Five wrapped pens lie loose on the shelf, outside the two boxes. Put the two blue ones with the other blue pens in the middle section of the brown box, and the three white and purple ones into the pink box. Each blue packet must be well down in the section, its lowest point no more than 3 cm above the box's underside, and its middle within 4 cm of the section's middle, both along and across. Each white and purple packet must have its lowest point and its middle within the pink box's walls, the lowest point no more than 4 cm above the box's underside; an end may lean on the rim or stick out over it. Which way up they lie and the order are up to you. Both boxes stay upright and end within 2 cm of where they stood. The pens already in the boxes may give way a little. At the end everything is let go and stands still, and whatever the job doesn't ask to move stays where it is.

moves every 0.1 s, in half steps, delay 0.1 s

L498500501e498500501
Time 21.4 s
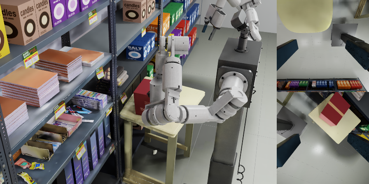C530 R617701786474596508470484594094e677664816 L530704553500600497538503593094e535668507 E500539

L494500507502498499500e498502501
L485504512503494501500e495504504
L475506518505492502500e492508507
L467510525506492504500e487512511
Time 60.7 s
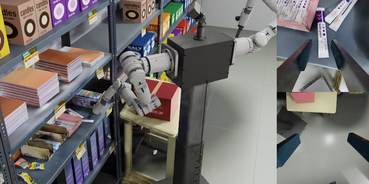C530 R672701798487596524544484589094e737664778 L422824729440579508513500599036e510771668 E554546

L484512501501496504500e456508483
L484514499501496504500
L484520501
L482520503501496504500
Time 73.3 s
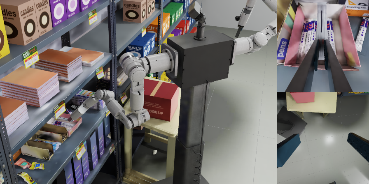C530 R672701799487596524543484589094e737664778 L394816706434572521533502594008e495775644 E554546

hold
hold
hold
L498510502
L494522503500500498493
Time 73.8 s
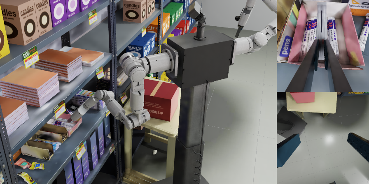C530 R672701799487596524543484589094e736664778 L394816706434572521532502595008e495775643 E554546

L494522503
L496522503499498496493
L496526503
L495526505501500496493
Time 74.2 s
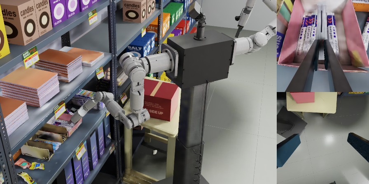C530 R672701799487596524543484589094e736664778 L394821707436574521532501595008e495775644 E554546

L494526503
L496516503
L498510500
L498510500
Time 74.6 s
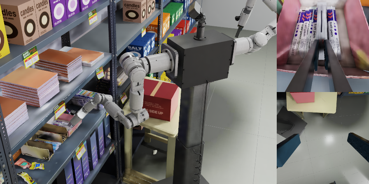C530 R672701799487596524543484589094e736664778 L393826708437575521532500595008e494775645 E554546

L500506500500500498517
L500500500500500498517
L500500500500500500511
hold
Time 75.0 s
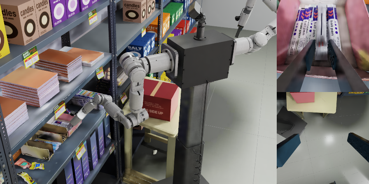C530 R672701799487596524543484589094e736664778 L393827708437575521532500595024e494775645 E554546

hold
hold
L494488503500500500505
L491478506500502498505
L489472508
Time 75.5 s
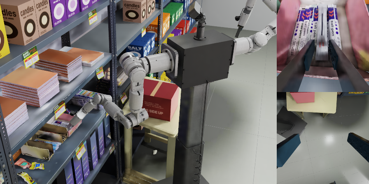C530 R672701799487596524543484589094e736664778 L393826707438576521532501595028e493775645 E554546

L489472508500502498500
L493482505
L492482503500504500511
L493478505500506498511
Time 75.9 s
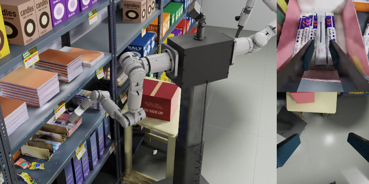C530 R672701799487596524543484589094e736664778 L391822709439576522534500594032e489775647 E554546

L489474508499506496500
L489472508499506496500
L492482503
L496494501
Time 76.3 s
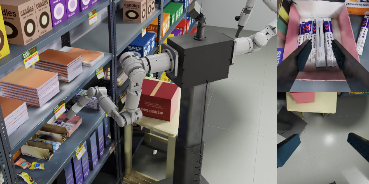C530 R672701799487596524543484589094e736664778 L389817710442578524538500593039e485774647 E554546

hold
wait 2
L506500548500516502500e489496506
L522502646501550508500e463488523
L538502704502568512500e445480536
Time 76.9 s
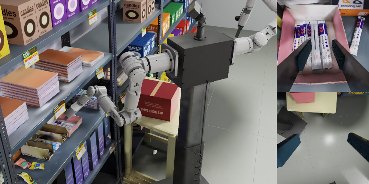C530 R672701799487596524543484589094e736664778 L390816719444577530548500588039e482773649 E554546

L534500657501552508500e453482533
L513498565501522504500e478490516
L502498512
hold
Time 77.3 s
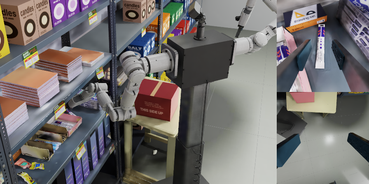C530 R672701798487596524544484589094e737664778 L395816746452573548572502569039e475771654 E554546

hold
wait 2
L498512500
L496524499500502498500
L496528499
